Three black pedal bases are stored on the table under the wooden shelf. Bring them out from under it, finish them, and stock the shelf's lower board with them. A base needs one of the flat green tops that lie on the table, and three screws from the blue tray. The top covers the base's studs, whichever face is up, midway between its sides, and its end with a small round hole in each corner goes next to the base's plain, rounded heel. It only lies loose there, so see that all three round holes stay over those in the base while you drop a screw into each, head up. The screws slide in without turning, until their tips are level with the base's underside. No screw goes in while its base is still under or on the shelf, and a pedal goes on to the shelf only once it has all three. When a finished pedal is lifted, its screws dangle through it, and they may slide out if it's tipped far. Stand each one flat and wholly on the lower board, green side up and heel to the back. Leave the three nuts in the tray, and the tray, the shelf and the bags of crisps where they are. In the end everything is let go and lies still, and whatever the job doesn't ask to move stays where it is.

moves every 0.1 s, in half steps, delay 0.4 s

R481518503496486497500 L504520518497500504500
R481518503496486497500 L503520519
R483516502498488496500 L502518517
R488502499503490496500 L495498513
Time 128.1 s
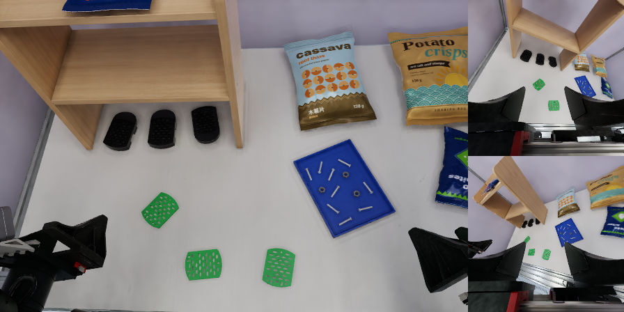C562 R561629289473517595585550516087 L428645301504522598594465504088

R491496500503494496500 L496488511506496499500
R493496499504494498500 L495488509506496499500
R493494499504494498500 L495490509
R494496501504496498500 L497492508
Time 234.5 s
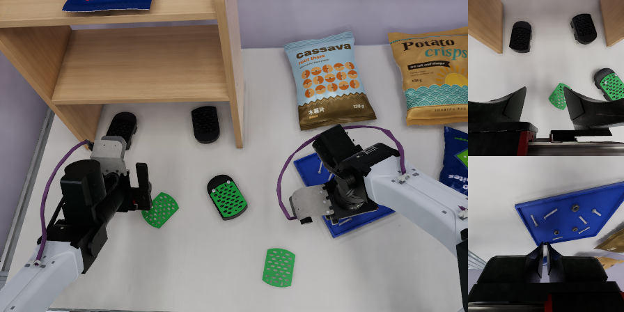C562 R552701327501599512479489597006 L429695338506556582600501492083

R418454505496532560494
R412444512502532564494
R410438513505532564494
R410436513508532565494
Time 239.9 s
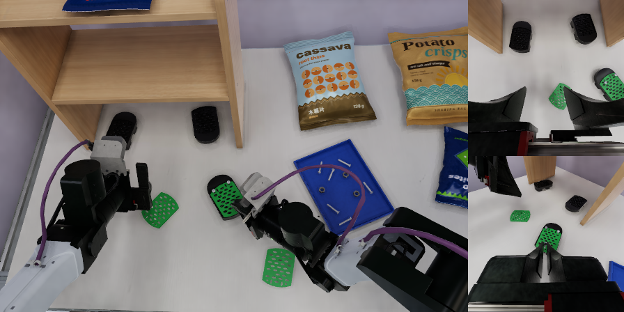C562 R488697327424521562563499577007 L429695338506556582600501492083

R500522500
R500520500
R501522502496500495494
R500520500
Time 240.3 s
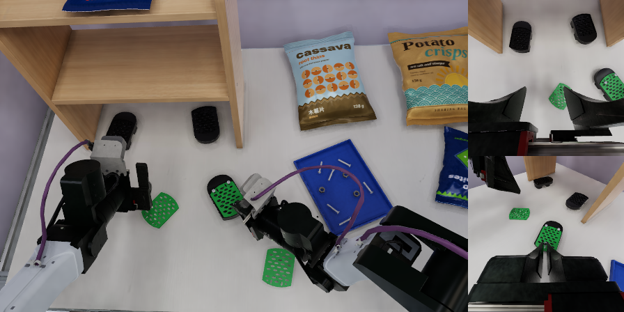C562 R488698327425523562563499577007 L429695338506556582600501492083

R500518500
R502516499
R502514499
R504514498
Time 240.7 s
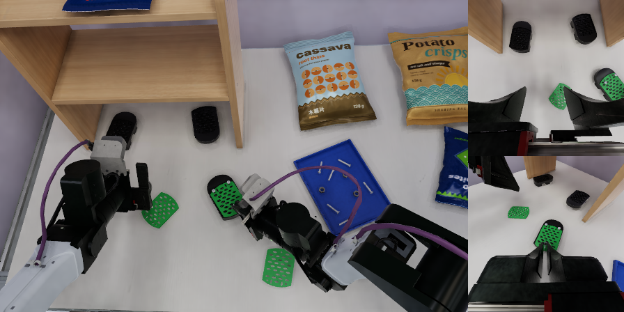C562 R488700328425523562563499577007 L429695338506556582600501492083

R504514498
R504514498
R504512498
R504512498
R504512498
R504512498
R504512498
R504512498
R504512498
R504512498
R504510498
R504510498
R499492503503500501494
R492474506505500506494
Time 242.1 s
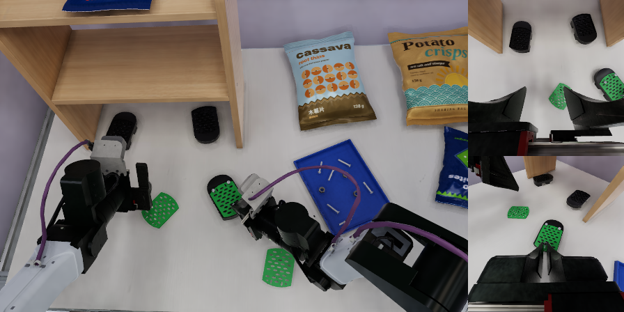C562 R487700328425523562563500577007 L429695338506556582600501492083

R489464510509500509494
R487456511511500513494
R487446511513500514494
R487434511514500515494
R487422511516500519494
R486412512519500520494
R488408508517500521494
R490406507516500519494
R493412504515500517494
R496426502513500514494
R500434500512500512494
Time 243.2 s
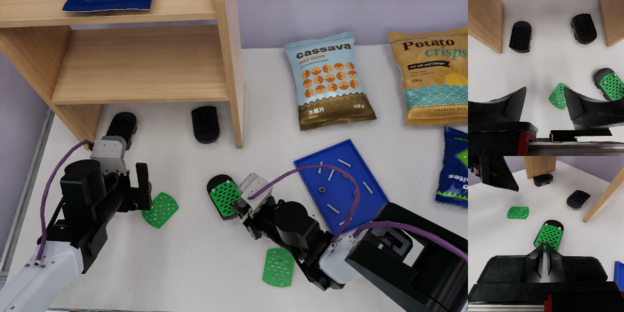C562 R487700328425524562563500577007 L429695338506556582600501492083

R503440496511500513494
R503446496511500513494
R502454499510500511494
R502460499510500511494
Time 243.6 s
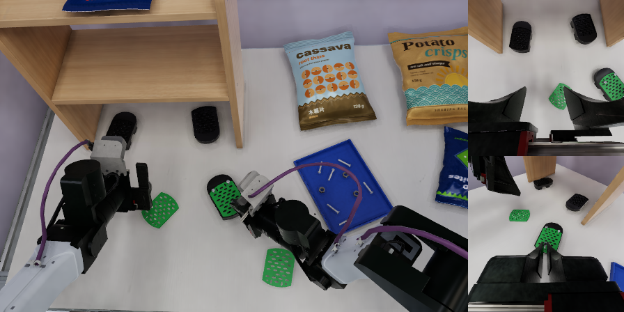C562 R487698328425523562563500577007 L429695338506556582600501492083

R502464499509500509494
R502468499509500509494
R502474499508500507494
R502474499508500507494
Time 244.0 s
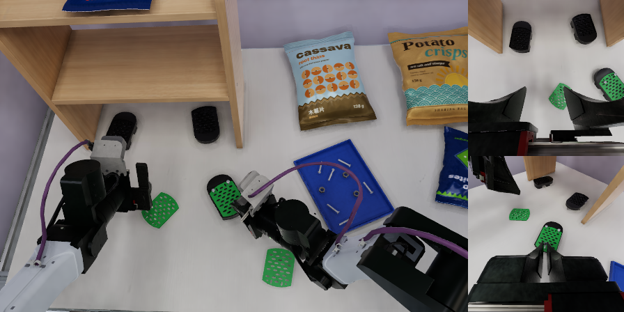C562 R488698328425524562563500577007 L429695338506556582600501492083

R504480498508500507494
R503484496507500505494
R504484498507500505494
R502476499508500507494
R500472500509500509494
R500470500509500509494
R500470500509500509494
R500470500509500509494
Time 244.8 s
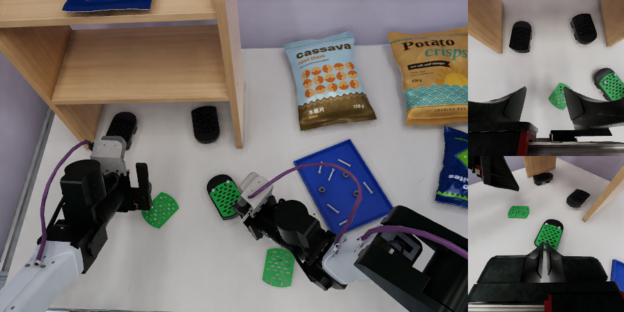C562 R488699327425526561563500577007 L429695338506556582600501492083

R500470500509500509494
R498470501508500507494
R496472502508500507494
R495474504505500506494
R496476502504500505494
R498482501
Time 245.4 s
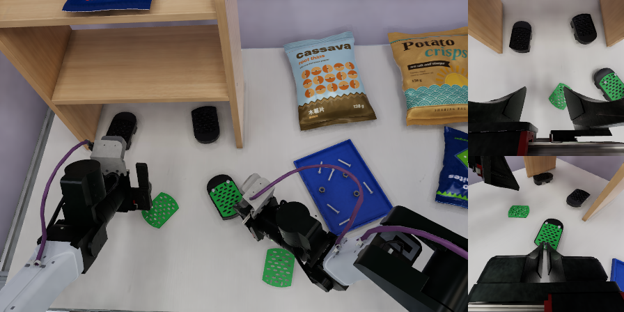C562 R488700327425525561563500577007 L429695338506556582600501492083

R498490501
hold
R500506500
R500506500
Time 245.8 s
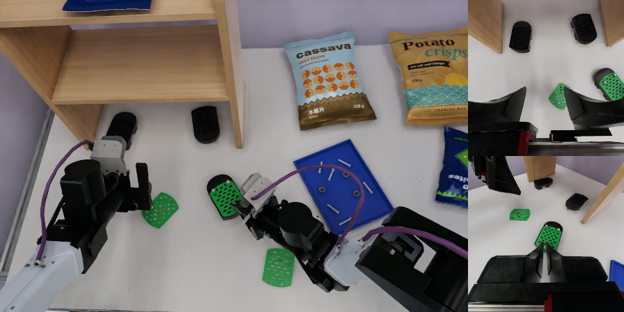C562 R488697327424521562563500577006 L429695338506556582600501492083

R500506500
R500506500
R500506500
R500506500
R500506500
R500506500
R500506500
R500504500
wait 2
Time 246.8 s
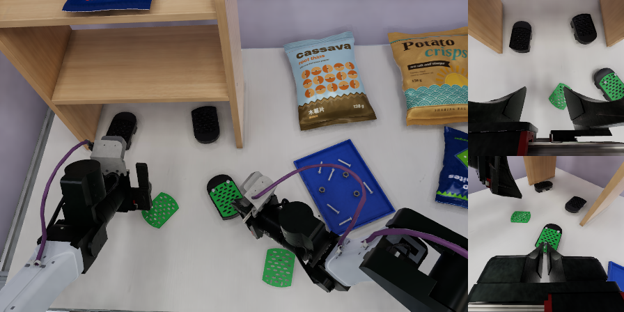C562 R488695327424520562563500577006 L429695338506556582600501492083

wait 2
R496506502
R495510504
R495512504
R495514504499500498494
R495508504
R495504504500500500494
R495506504
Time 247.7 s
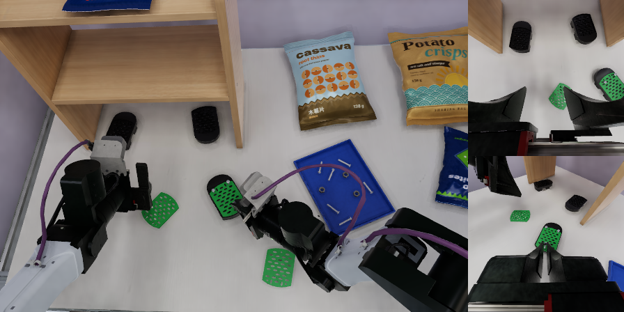C562 R488697327425522562563500577006 L429695338506556582600501492083

R495508504
R495510504499500498494
R494510505
R494512505
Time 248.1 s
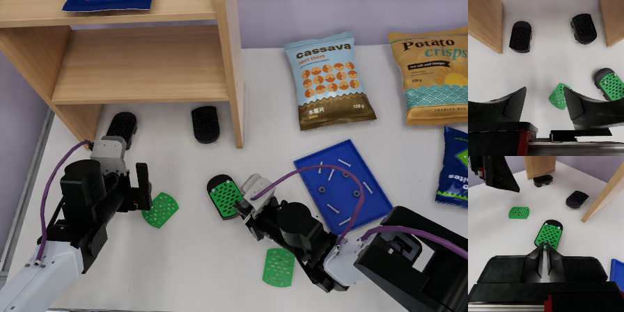C562 R488699327425524562563500577006 L429695338506556582600501492083

R495514504
R496518502498500496494
R496520502
R498520501
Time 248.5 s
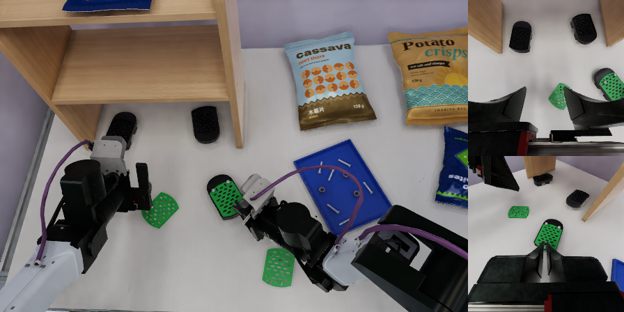C562 R488700327425524562564500577006 L429695338506556582600501492083

R498520501
R500516500
R500514500
R500514500
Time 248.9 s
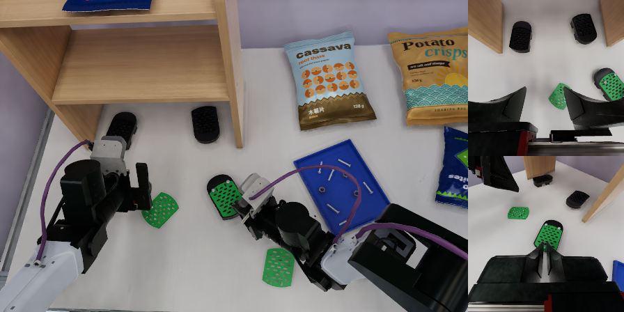C562 R488700328425523562564500577006 L429695338506556582600501492083

R500514500
R499514498
R499514498
R501514497
R501514497
R503514496
R503514496
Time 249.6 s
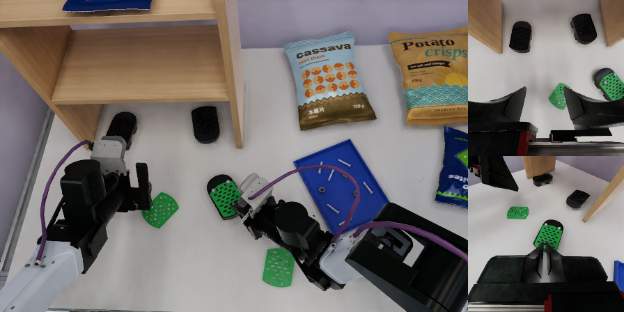C562 R487700328425523562564500577006 L429695338506556582600501492083

R503514496
R503512496
R496494502501498502494
R492474506505498506494
R488464508507498510494
R487456511511498513494
R487446509512498514494
R487434509512498516494
R487424509515498517494
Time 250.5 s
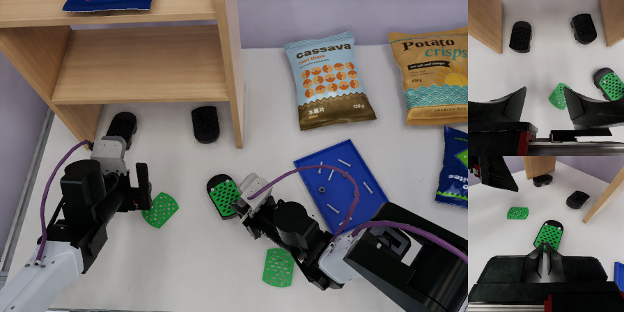C562 R487700328425523562564499577006 L429695338506556582600501492083

R487412509517498521494
R490410507516498519494
R491408504516498519494
R495416503513498518494
R498428501512498514494
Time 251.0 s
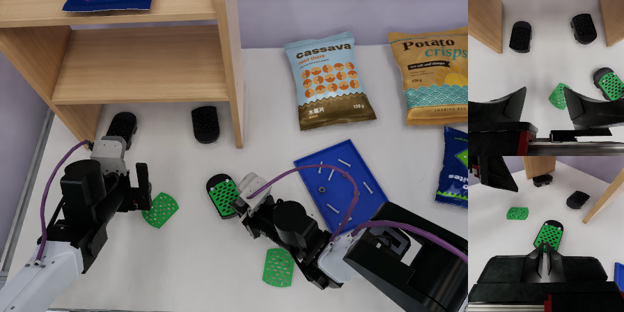C562 R487700329425523562564499577006 L429695338506556582600501492083

R501438497509498513494
R503440496509498513494
R503446496509498513494
R503456496508500512494
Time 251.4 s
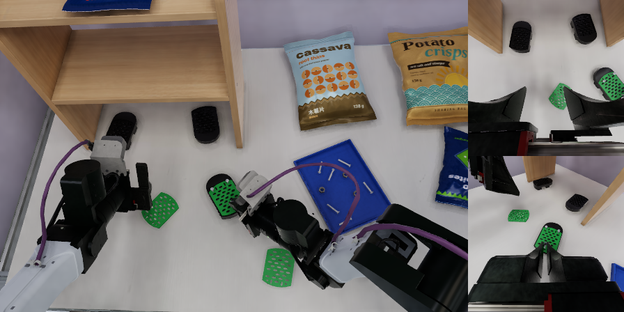C562 R487698329425522562564499577006 L429695338506556582600501492083

R503460496508500512494
R503464496507498510494
R503468496507498510494
R503474496506498508494
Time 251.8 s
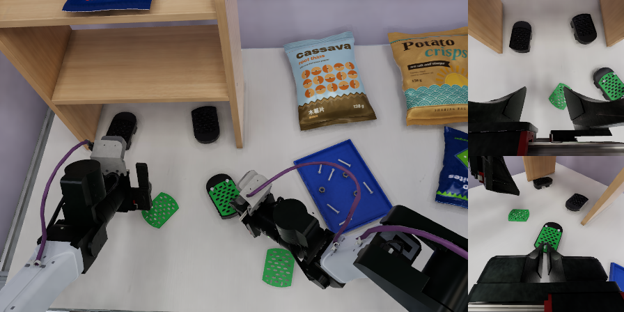C562 R487698328425523562564499577006 L429695338506556582600501492083

R503476496506500508494
R503480496504500507494
R503484496504500507494
R503484496504498507494
R503482496504498507494
R501476497506498508494
R501472497507498510494
R501472497507500510494
R501472497507500510494
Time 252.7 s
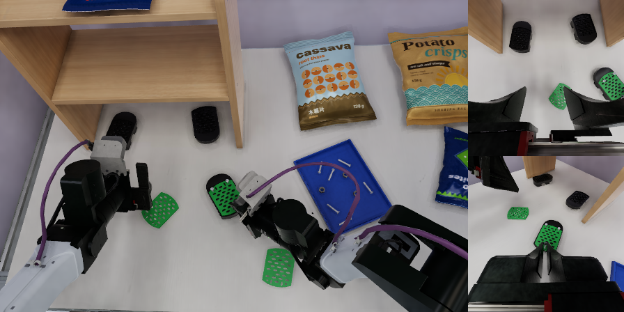C562 R487699328425525562564499577006 L429695338506556582600501492083

R499472498507498510494
R498472501504500509494
R496474502504500509494
R496476502504500507494
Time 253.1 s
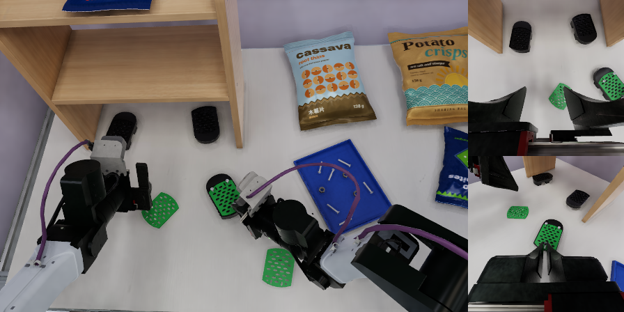C562 R488700328425525562564499577006 L429695338506556582600501492083

R496478502503500505494
R498482501
R498488501
R498496501
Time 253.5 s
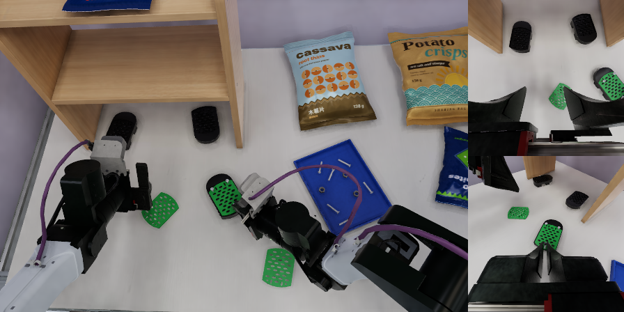C562 R488699328425523562564499577006 L429695338506556582600501492083

R500504500
R500506500
R500506500
R500506500
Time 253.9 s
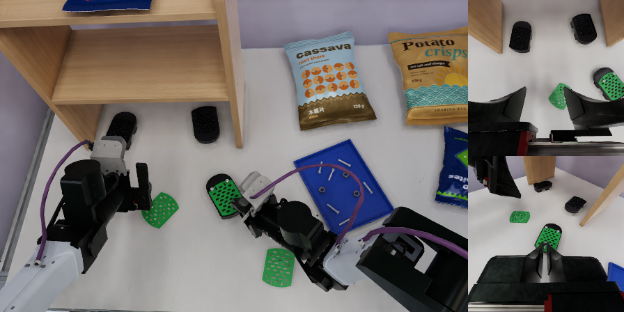C562 R487696328425520562564499577006 L429695338506556582600501492083

R500504500
R500504500
R500504500
R500504500
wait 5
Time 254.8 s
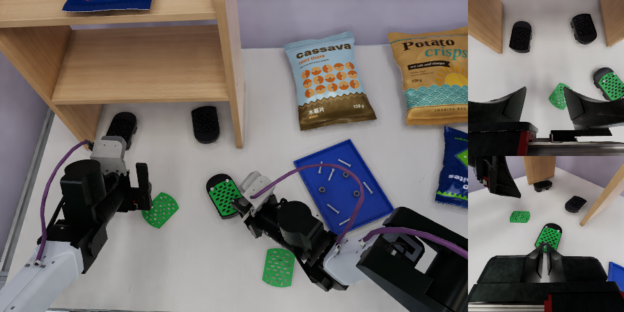C562 R488696328425521562564499577006 L429695338506556582600501492083

hold
R497502504
R494506505
R494508505
R494512505499500498494
R495516504
R497520504
R497522504496500497494
R497522504
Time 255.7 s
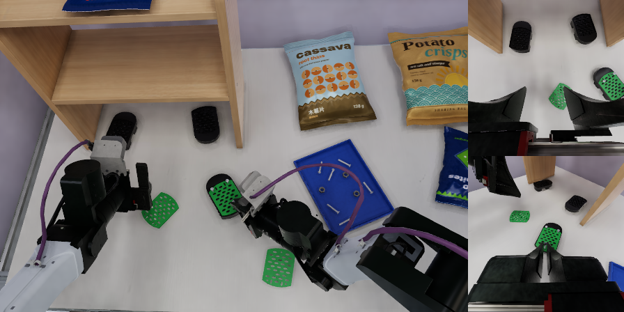C562 R487696328425521562564499577006 L429695338506556582600501492083

R497518504
R495518504498500496494
R495518504
R495516504
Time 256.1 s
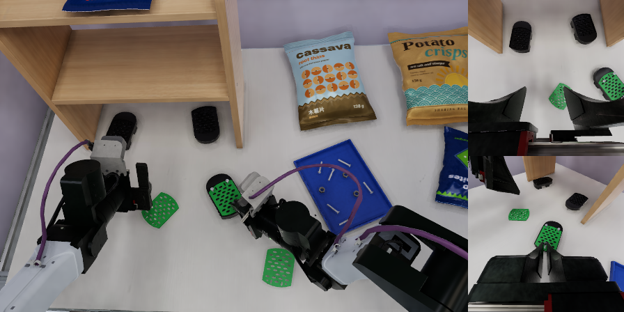C562 R488698328425523562564499577006 L429695338506556582600501492083

R495520504
R495522504498500496494
R497522504
R498522501
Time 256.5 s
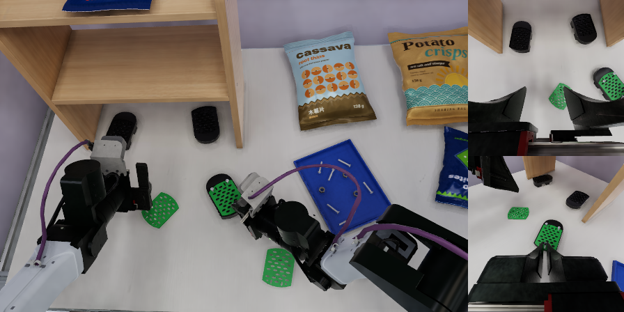C562 R487700328425524562564499577006 L429695338506556582600501492083

R500520500
R500520500
R500520500
R500520500
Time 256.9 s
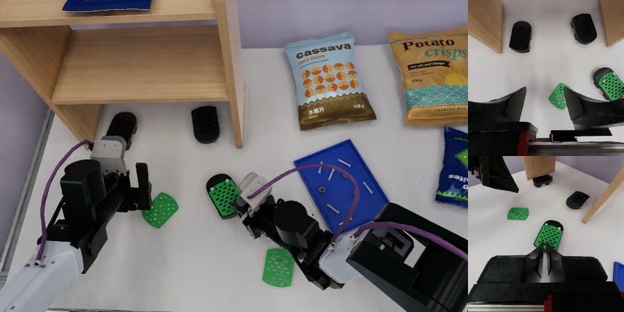C562 R487700328425523562564499577006 L429695338506556582600501492083

R500518500
R500514500
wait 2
R498496501
R498496501
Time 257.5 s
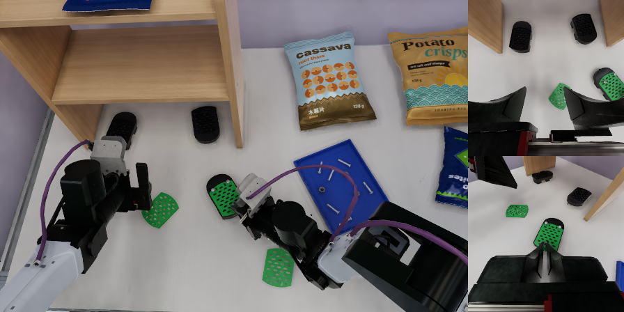C562 R487702328426526562564500577006 L429695338506556582600501492083

R498496501
R498496501
R498496501
R500496500
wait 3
R500498500
hold
hold
R500498500501500502514
R500498500501500502510
R500498500501500502509
hold
R502504499
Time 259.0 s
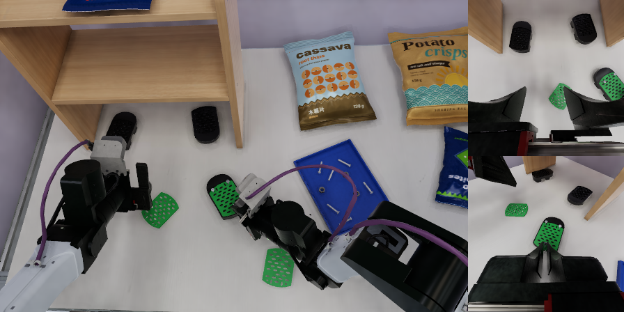C562 R487703328426526561564500577007 L429695338506556582600501492083

R502506499
R502490499500500500500
R502474499502500504500
R514448497
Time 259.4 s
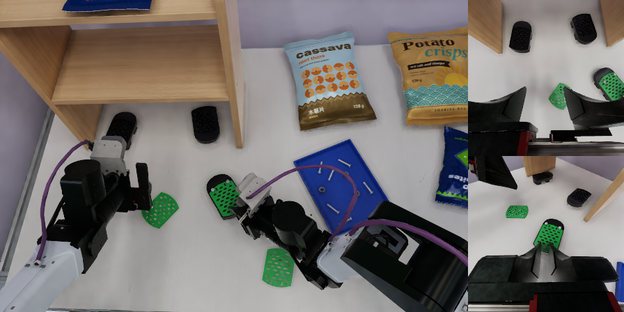C562 R487702329425524562564500577017 L429695338506556582600501492083

R526424498501502502500
R549434496490502489500
R572466496479504475500
R592518493464506458500
R599554489454506447500
R596558482450504444500
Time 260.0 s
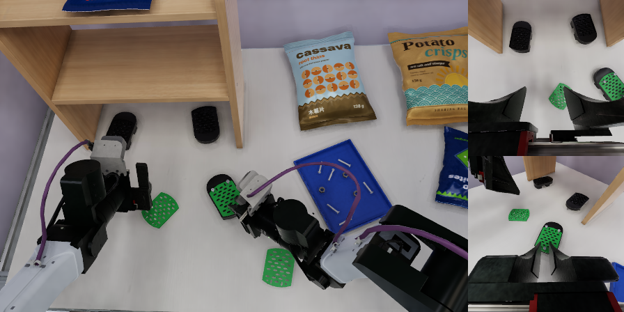C562 R487695328425522562563500577017 L429695338506556582600501492083

R595548480451502446500
R598540477452502448500
R601536475452500448500
R603534469453500450500
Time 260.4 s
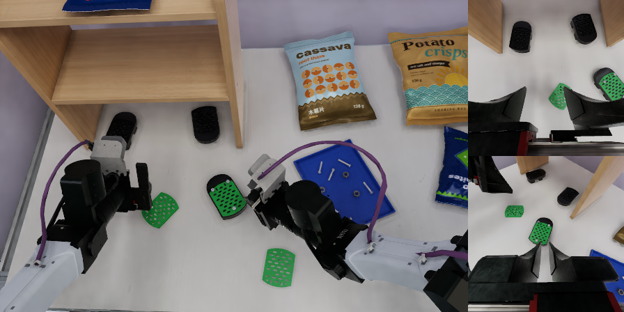C562 R497691329431538561566500575017 L429695338506556582600501492083

R604530467451500450500
R603528465451500450500
R605528464449502451500
R606536461447502450500
